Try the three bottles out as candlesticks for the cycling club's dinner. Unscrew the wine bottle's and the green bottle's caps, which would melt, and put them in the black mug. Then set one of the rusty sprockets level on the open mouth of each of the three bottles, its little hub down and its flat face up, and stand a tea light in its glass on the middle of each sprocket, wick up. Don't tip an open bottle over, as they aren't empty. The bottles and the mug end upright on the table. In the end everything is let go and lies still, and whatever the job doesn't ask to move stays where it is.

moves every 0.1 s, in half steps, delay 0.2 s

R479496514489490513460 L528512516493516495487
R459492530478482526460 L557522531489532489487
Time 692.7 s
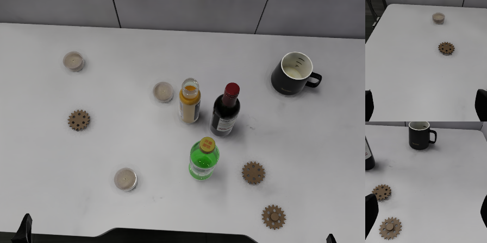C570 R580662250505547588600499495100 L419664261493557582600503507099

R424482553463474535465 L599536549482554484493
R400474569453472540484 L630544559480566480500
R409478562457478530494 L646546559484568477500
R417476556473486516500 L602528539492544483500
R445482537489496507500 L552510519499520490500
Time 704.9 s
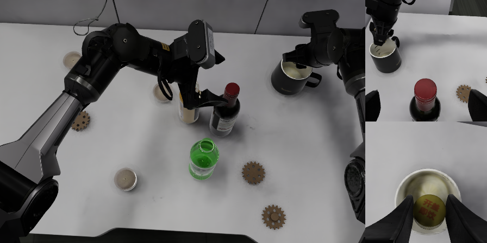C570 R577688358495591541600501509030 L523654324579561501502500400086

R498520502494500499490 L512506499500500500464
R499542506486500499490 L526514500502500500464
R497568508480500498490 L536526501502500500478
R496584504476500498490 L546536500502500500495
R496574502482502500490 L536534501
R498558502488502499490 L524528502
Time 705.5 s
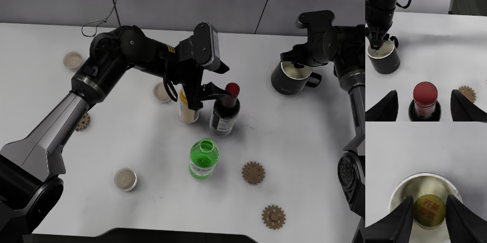C570 R578698360496594534600500509030 L527658324579561500501499400051

R496530500494502501490 L512516503
R498512498 L506510501
R496502496 L506508499
R496502496 L504506498
R496502496 L504506498
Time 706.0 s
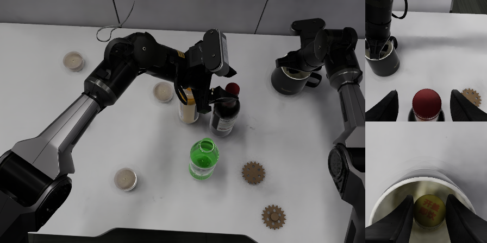C570 R578704360497595531600500509030 L529661324579561501501501400050

R496502496 L504504498
R496502496
R496502496
R498502498
R498502498
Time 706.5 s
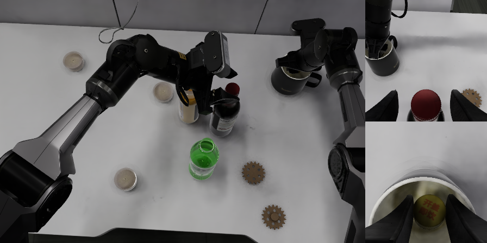C570 R578704360497595531600501508030 L530661324579561501501501400050

hold
hold
hold
hold
R498500500500500500514
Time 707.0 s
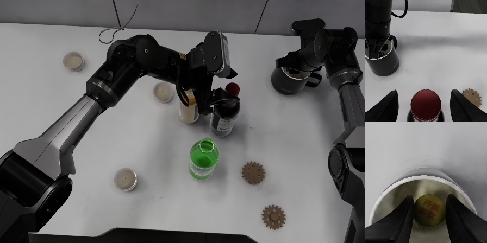C570 R578704360497595530600501508031 L530661324579561501501501400050

R498500500500500500505
hold
hold
hold
hold
hold
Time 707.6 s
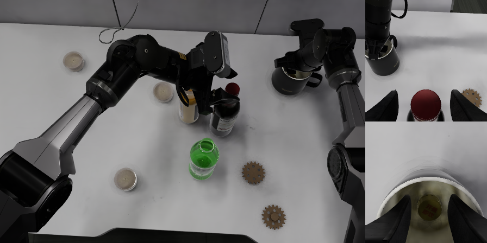C570 R577704360497595530600501509035 L530661324579561501501501400050

hold
hold
R503466494
R503432486
R496418482513502489500
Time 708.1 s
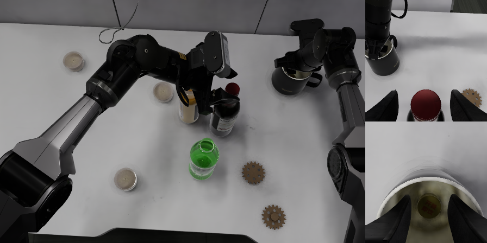C570 R577703359497596529600501508035 L530661324579561501501501400050

R488414483528504479500
R472440480540496472500
R456464480546488472500
R445478473550474477500
R441480469555464483500
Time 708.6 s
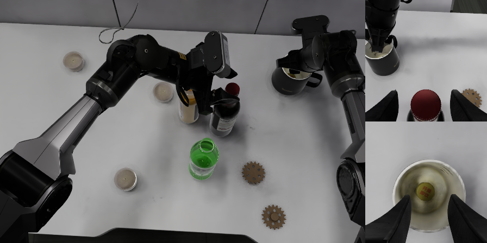C570 R574691353510588546598484509035 L530661324579561501501501400050

R430480462556450493500
R422480457556438501500
R417484453549428512500
R417488449544422518500
R422492441531418527500
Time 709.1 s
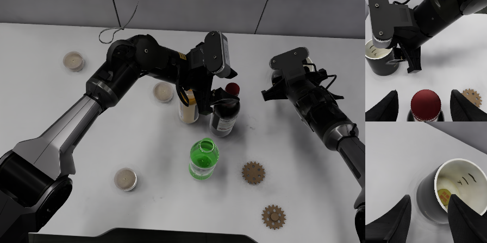C570 R561691344489567574589474537035 L530661324579561501501501400050

R430496432521416530500
R432498418511418537500
R434500410504418540500
R439504407494422541500
R445506407485428539500
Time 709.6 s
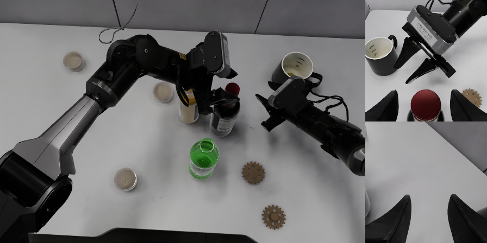C570 R549691331437549560562484577035 L530661324579561501501501400050

R457500428487444531500
R467496443488456525500
R481494466491476515500
R490494481495488509500
R497496492498496504500
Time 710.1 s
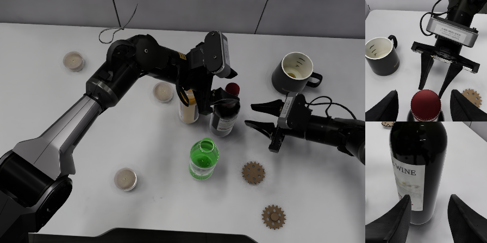C570 R542692320414540533535499594035 L530661324579561501501501400050

R498496496
R498496496
R498496496
R498498496
hold
hold
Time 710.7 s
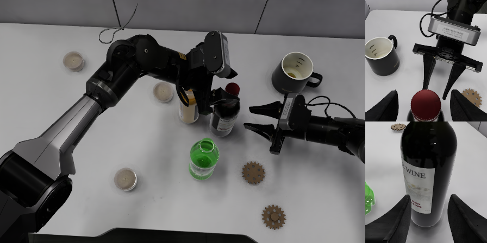C570 R541691319413539531534500594035 L530661324579561501501501400050

hold
hold
R488510503500500500540
R474520506500500500540
R455532514500500500536
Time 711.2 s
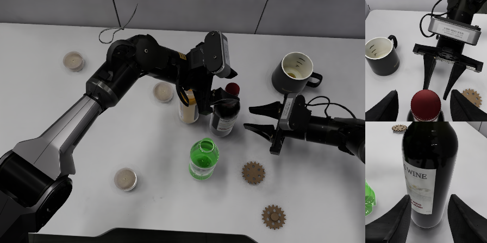C570 R541691319413539531534501594050 L530661324579561501501501400050

R440538521500500500517
R436538526502502500506
R440532527
R454522524
R466514521
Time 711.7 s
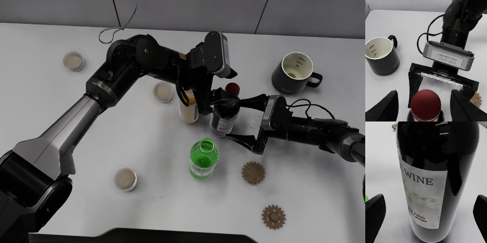C570 R531699322412538530533502594085 L530661324579561501501501400050

R479506516
R489502511
R495500509
R497500506
R495500507
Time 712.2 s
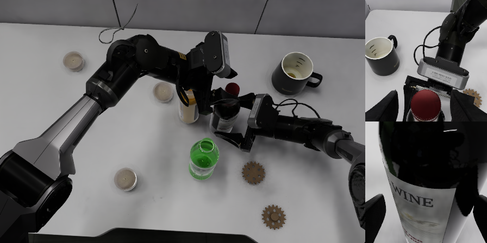C570 R527701324413538531534502594085 L530661324579561501501501400050

R496498504
R496498502
R498498502
hold
hold
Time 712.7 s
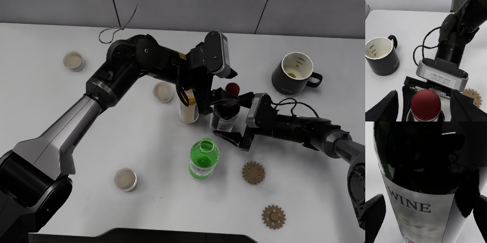C570 R527701324413538532534501594085 L530661324579561501501501400050

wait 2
R502500500500500500460 L502502500500500500460
R502500500500500500460 L504502498500500500460
R500500500500500500460 L504502498500500500464
R500500498500500500460 L502502500500500500472
R500500498500500500460 L502502500500500500472
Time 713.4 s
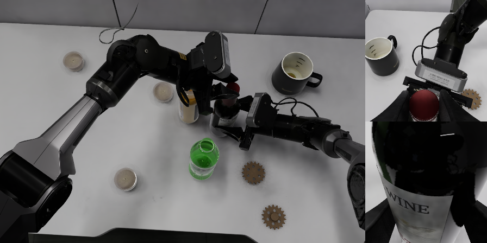C570 R527701325413538532535501594061 L530661324579561501501501400029

R500500498500500500460 L502502500500500500472
L502502502500492500490
R500500500500504500490 L502502502498484500490
R500500500498508500490 L502500504498464498490
R500500500498514500490 L501500508498446498490
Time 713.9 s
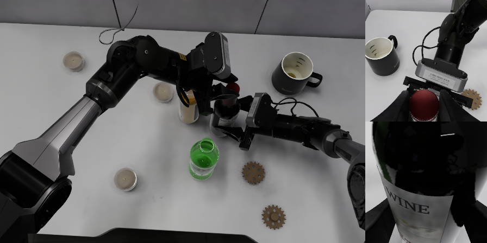C570 R527701325413538532535500594062 L530661324579561505506501400029

R500500500498518500490 L501498510498426498490
R500500502498522500490 L499498512496416496490
R500500502498520500490 L499496510498420496490
R500500500500518500490 L499494508497428494490
R500500500500518500490 L499494508499434494490
